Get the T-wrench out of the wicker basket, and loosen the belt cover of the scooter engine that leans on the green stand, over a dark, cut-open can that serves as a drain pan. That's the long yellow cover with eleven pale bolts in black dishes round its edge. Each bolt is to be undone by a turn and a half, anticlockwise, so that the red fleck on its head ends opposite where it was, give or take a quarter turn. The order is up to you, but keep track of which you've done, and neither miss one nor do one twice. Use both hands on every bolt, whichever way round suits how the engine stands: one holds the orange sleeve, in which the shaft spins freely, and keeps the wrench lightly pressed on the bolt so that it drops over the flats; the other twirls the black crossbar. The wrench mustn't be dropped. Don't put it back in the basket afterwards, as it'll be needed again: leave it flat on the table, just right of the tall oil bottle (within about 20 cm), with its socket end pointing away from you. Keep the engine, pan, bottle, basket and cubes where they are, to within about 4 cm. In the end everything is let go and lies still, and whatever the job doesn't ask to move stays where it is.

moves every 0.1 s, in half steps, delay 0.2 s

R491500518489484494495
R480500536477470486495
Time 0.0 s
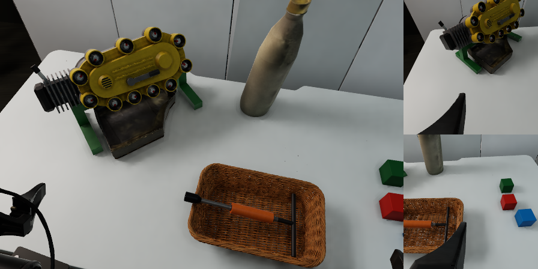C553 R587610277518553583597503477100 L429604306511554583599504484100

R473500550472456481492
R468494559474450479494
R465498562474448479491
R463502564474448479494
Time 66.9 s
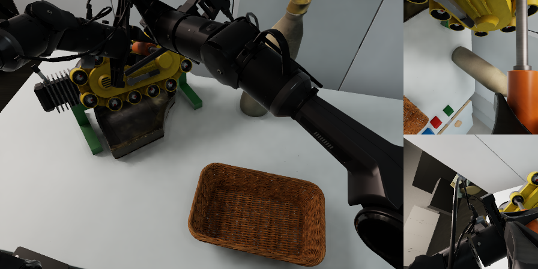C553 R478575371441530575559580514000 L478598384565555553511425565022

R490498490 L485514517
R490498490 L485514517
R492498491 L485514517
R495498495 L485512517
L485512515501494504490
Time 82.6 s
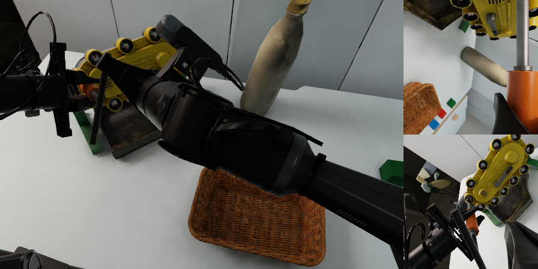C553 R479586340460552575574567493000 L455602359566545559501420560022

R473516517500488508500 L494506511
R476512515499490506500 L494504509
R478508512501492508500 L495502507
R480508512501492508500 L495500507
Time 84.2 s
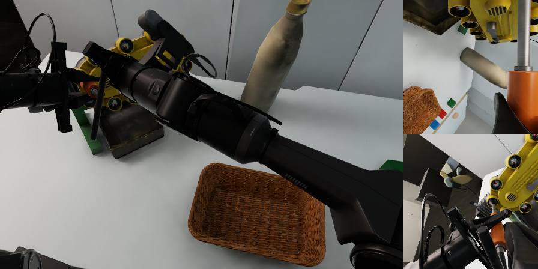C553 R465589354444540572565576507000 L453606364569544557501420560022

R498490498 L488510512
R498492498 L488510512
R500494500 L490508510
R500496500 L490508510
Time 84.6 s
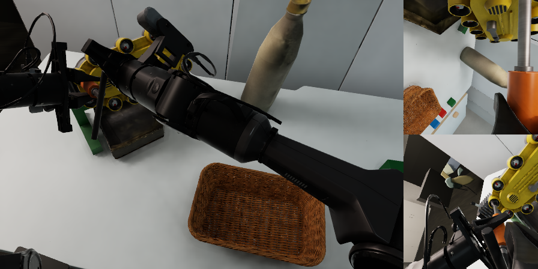C553 R465588354444540573564576508000 L453606364570544557501420560022

L490508510
L490508510
L490508510
L490508510
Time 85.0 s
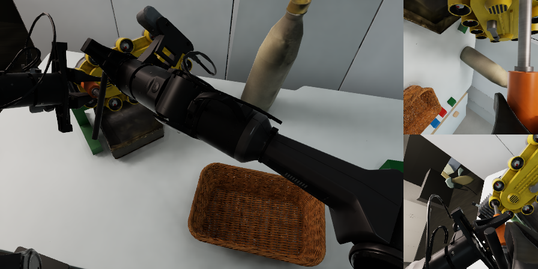C553 R465588354444539573564576509000 L453606364570544556501420560022

L490508510
L490508510
L490508510
L490508510
R470482491503490507500 L493506505
R442464486507482515500 L496502501
R409470462503470518500 L496502501
R387484438499460516500 L496504501
R390536405484456503500 L494504501
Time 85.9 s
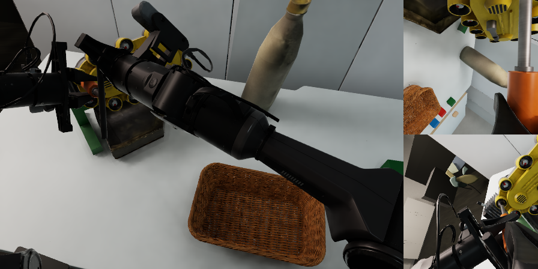C553 R461585354439536571561578513000 L453605365570544557501420561022

R404584380472454491500 L494504501
R463626391463472476500 L494504501
R517656409455488466500 L494504501
R580646460462514458500 L494502501
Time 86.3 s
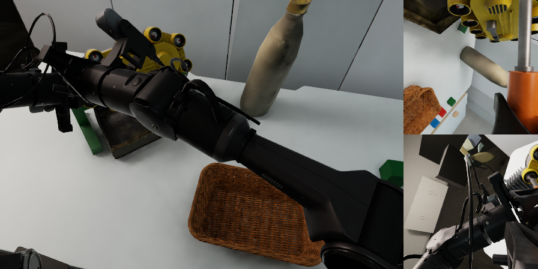C553 R448585345426535557554582520000 L453606364570544557501420561022

R624616509471532457500 L496500501
R632548561496544468500 L496500501
R629498600516550479500 L494500501
R580438611535538500500 L494500501
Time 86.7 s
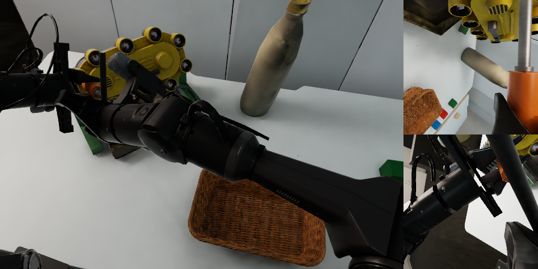C553 R457602334434557550567574504000 L454606364569545557502420560022

R532392606544526516500 L494500501
R463378564540500529500 L495504497
R404378522533478536500 L495506497501502506490
R375438461513458526500 L495506497501502506490
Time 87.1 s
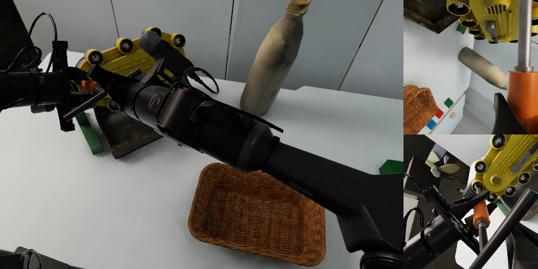C553 R466595349446549568568573502000 L454605365569543558498421561022

R361490410497448517500 L500508498501504506490
R399564385475454499500 L502504500
R439618379462464483500
R512642412458488469500
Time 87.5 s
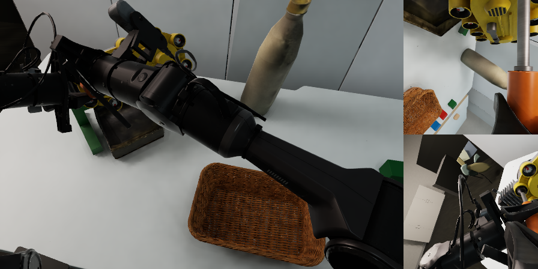C553 R451584348428535560556581519000 L453606364568545557502420560022

R569652444458508459500 L503498504
R546596461474504472500 L507492497499498494490
R504540467490496488500 L512484490499496494490
R504510458497496493500 L523472469499496494490
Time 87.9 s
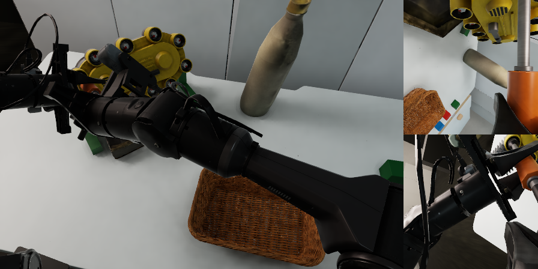C553 R451598334428551547561579509000 L453606364568546557505420560022

R522492443497500493500 L533458449499498494490
R552464401492500491500 L538456440
R578436371490498490500 L540464442
R599462420495512485500 L542504443497512505490
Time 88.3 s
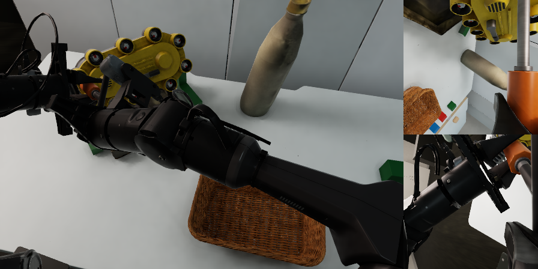C553 R453599327429555545564577508000 L454603361565546560500420560022

R611502483501530482500 L542538443492518510490
R612548532505544473500 L537564448490520514490
R610570553505552464500 L533574451491522516490
R592556580510550468500 L518560478496518511490
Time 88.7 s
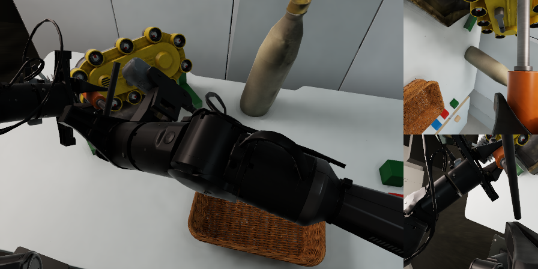C553 R466590315433558547567574504000 L457604355564548559502422562022

R574538602515546473500 L505546503497516507490
R545526577511530482500 L504524509500512502490
R525518546506516489500 L509506502502510498490
R513510516503508493500 L514492497503510495490
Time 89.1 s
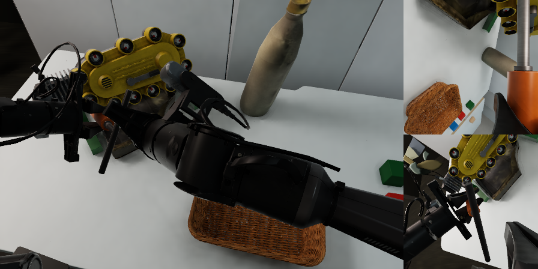C553 R481598328459563566577562487000 L458616352564557552512426566022

R505506505 L517488493501510496490
R505508505 L519488492501510496490
R505508503 L521486490501510496490
R504508501 L517488493501508496490
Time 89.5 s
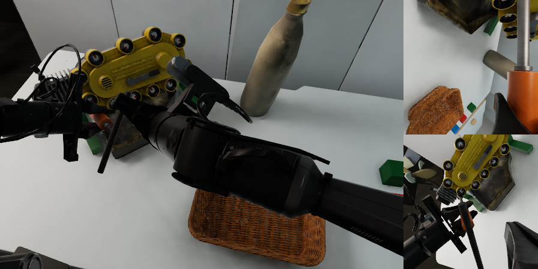C553 R483599332464563569578561485000 L457618353563557553513426566022

R502504500 L513490493501506496490
L509494496
L506496499
L504498499
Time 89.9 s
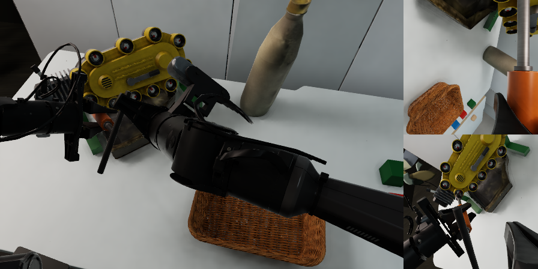C553 R484600332466563569579560484000 L459617352565556551513426565022

hold
hold
hold
hold
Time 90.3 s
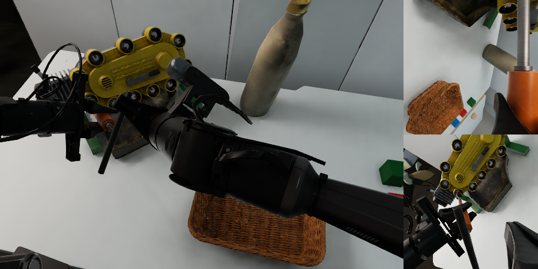C553 R484600332466564569579559484000 L459616352566555550513425565022

R490508510498496502500 L497500505
R481514518497492505500 L494502509500502500490
R476518525497490505500 L492504512
R477520527495492507500 L494506511
R480516524497494505500 L493506507
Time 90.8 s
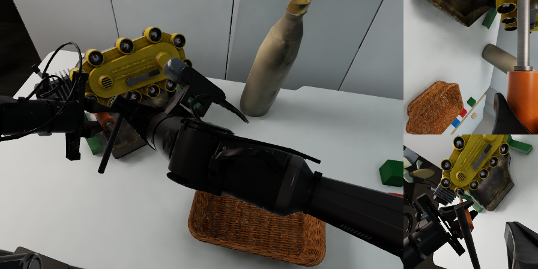C553 R482601333464564568579560486000 L459616353567555550514425564022

R484514521 L495504505
R486510521 L494504503
R486510521 L496504503
R482514526 L491508508
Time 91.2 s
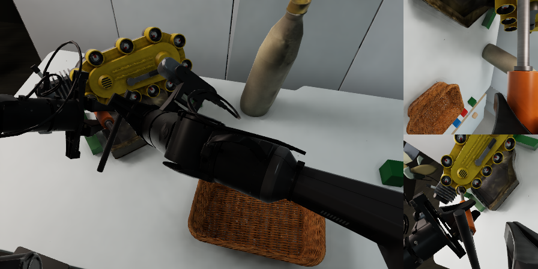C553 R479604336462564566579560487000 L459616354567555550514425564022

R479518530 L488512514
R474502535503498506500 L487514519
R473484540508498509500 L488514521
R469468532512496512500 L488514521
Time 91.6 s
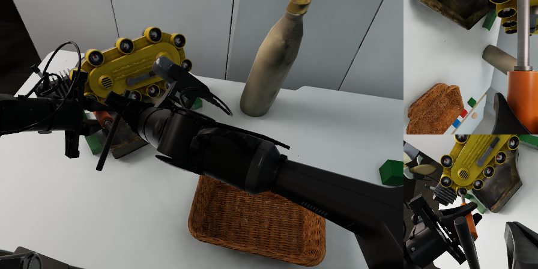C553 R476607340462564566579560487000 L458618355567555550514425565022

R470458524513494516500 L486514523
R481470516510494510500 L487512519
R490480512505496507500 L485510517
R496490509 L485510515503496506490
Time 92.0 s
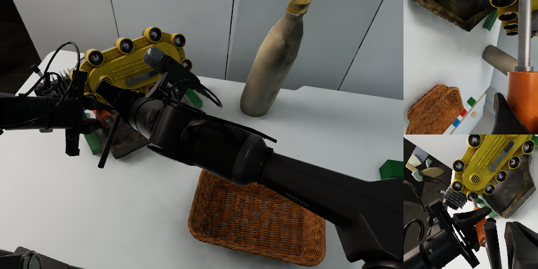C553 R471604345458559569576565491000 L457619357569554548513425565022

R497492507 L485510515503496506490
R497492505 L483510515503494506490
R497492505 L483510515503494507490
R497494505 L483510515501494508490
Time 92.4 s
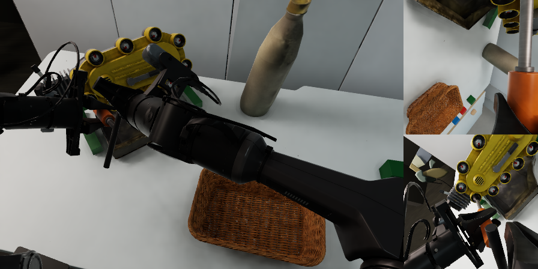C553 R471603345457558569575566492000 L458619357570554547513425565022

R498496502 L485510515501496508490
L486508513501496506490
L486508513501496506490
L484508513503496506490
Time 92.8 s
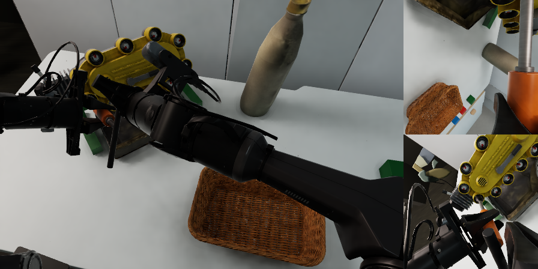C553 R470602346455556569574567494000 L458619357570553547513425565022

L484508513503496506490
L484508513501496506490
L484508513501494506490
L484508513501494506490
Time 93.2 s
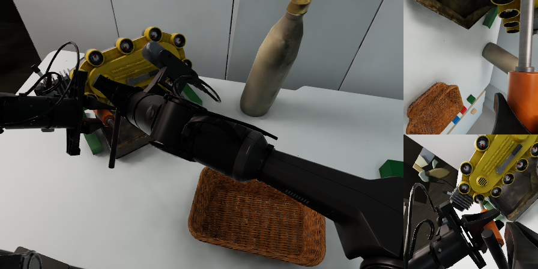C553 R470602346455556569574567494000 L458619357571553547513425565022

L484508513501494506490
L484508513501494506490
L486506513501494506490
R473480497506494509500 L489504508501494506490
R446458494511486516500 L493502503501494506490
R412458474508472523500 L493502503501494506490
R387470450502462522500 L494500503501494504490
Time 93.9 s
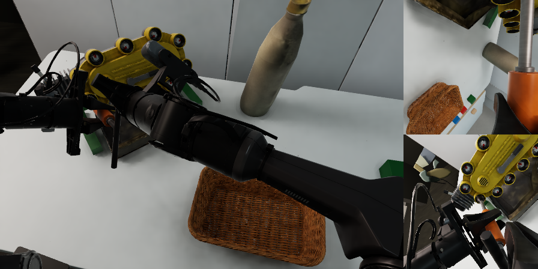C553 R469600346453555569573568495000 L458619357570554547514425565022

R386522412484456513500 L494500501
R390566382470452504500 L496498499500496502490
R450614385459470485500 L496498499
R504642402452488472500 L496498499500498500490
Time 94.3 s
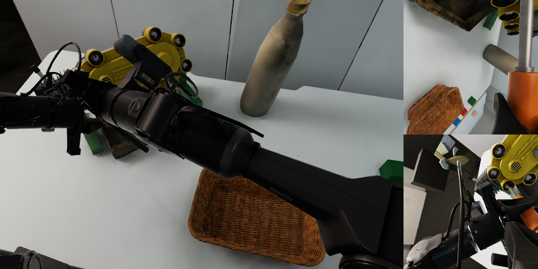C553 R455598341437550559566575506000 L458620357569554547514425565022

R575634453462514462500 L496498499
R624616499473532456500 L496498499
R636544552500542465500 L494498501
R634488595521546472500 L496496499500500498490
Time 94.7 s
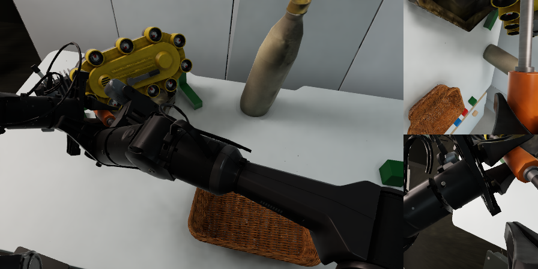C553 R456614328440567543573568495000 L458620357569554547515425565022

R582424611539534493500 L496496499
R533378608551520511500 L496498499
R460368567544496528500 L496502499
R403370526536476540500 L497506496503506504490
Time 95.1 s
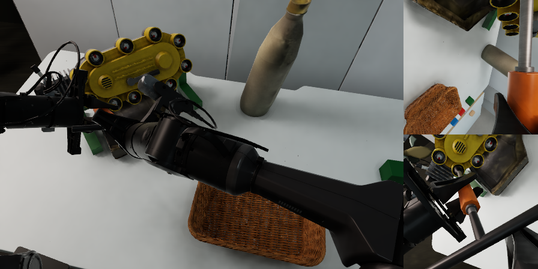C553 R470613337457569559579560486000 L458619358570553548511426566022

R371432461513458534500 L499506494503508504490
R357488411493446526500 L503506495501508504490
R401564384471456506500 L504504497
R447618380457470486500 L504500501
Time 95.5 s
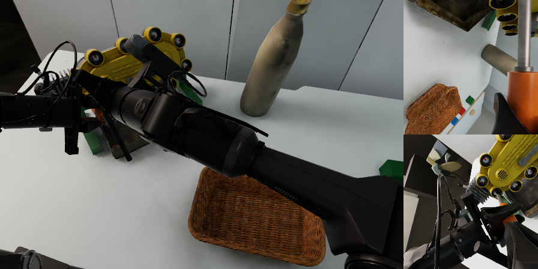C553 R460598344442551563568573503000 L457619357570554547513425565022

R525638418456498472500 L503500504
R585646453460518459500 L503498506497498494490
R558596465474512470500 L507492497497498494490
R514536465488498488500 L512484490499496494490
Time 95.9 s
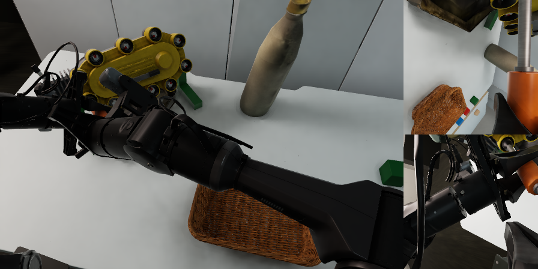C553 R453609329436562545569572499000 L457620357570555546516425564022

R510500453497494494500 L523470469499496494490
R523480441499498496500 L535458449
R564432421505494503500 L540458442
R597388410508488511500 L540470444498504498490
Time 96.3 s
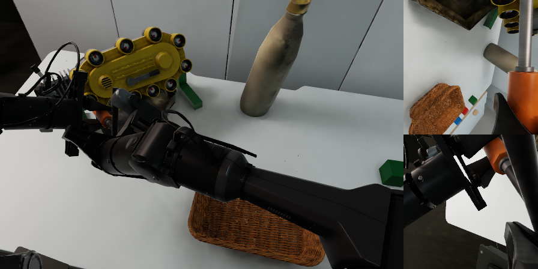C553 R458615323442570541574566492000 L458618356569554548514425565022

R617418460512508500500 L554502461493510503490
R620468512515530485500 L567526479489512508490
R630516561517548472500 L575540496488512510490
R643532589522554467500 L572546507488512510490
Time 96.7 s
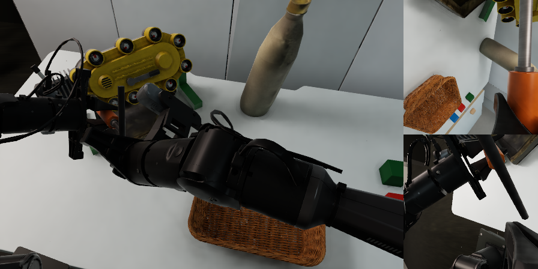C553 R472600314439566544572569496000 L464613351569554549514424564022

R614520611520538476500 L541542521491508508490
R583506627514524487500 L512538530495506505490
R543502588507510493500 L502522520
R514502544503502495500 L501508508
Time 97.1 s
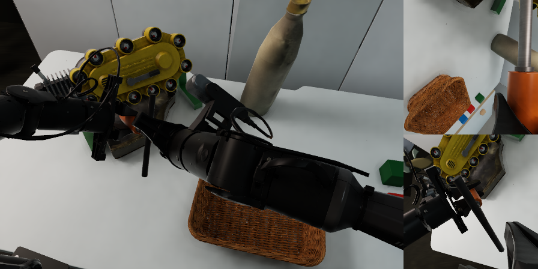C553 R491603327462568563579559483000 L472621353567561542522429567022

R498504509 L506498497
R494504499 L509496492
R496504499 L509496492
R496506499 L509496492
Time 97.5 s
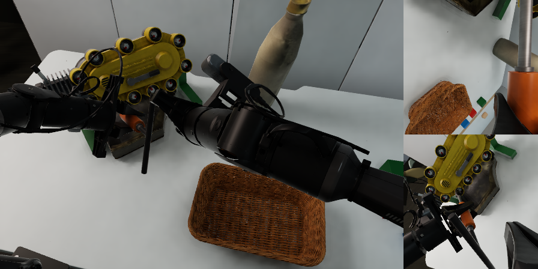C553 R496603336466567566580558482000 L471623356566562542523429567022

R496504499 L509496492
L509498492
L507498493
L503498495
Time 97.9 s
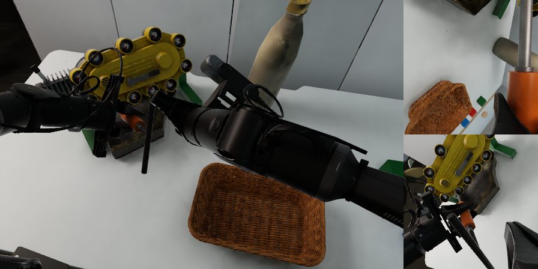C553 R496604336466567565580558482000 L472623356567561542523429567022

hold
hold
hold
hold
